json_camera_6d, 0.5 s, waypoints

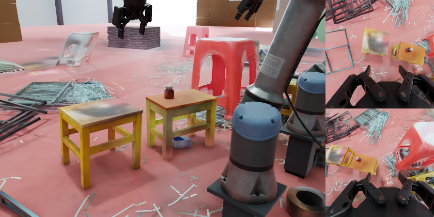R 369 -418 1264, -39 70 60, 69 -21 69, 87. L -109 -250 928, -16 80 58, 70 -32 63, 88. Camera 664, 1 -94 -34
{"right": {"position": [0.369, -0.418, 1.264], "rotation": [-0.609, -0.686, 0.398, 0.689, -0.209, 0.694], "gripper": 0.087}, "left": {"position": [-0.109, -0.250, 0.928], "rotation": [-0.692, -0.510, 0.511, 0.704, -0.322, 0.633], "gripper": 0.088}}

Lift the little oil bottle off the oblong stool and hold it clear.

{"right": {"position": [0.369, -0.418, 1.264], "rotation": [-0.609, -0.686, 0.398, 0.689, -0.209, 0.694], "gripper": 0.087}, "left": {"position": [-0.047, -0.203, 1.178], "rotation": [-0.664, -0.324, 0.674, 0.747, -0.275, 0.605], "gripper": 0.088}}
